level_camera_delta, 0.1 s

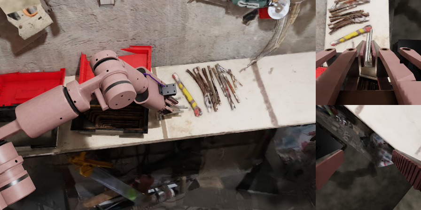R 452 759 384, 0 97 26, 72 -18 67, 81. L 43 808 478, 44 87 23, 14 18 -97, 10. Camera 905, 0 86 51, 100 0 0

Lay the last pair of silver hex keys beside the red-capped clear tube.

R500500500 L506499497500500500496
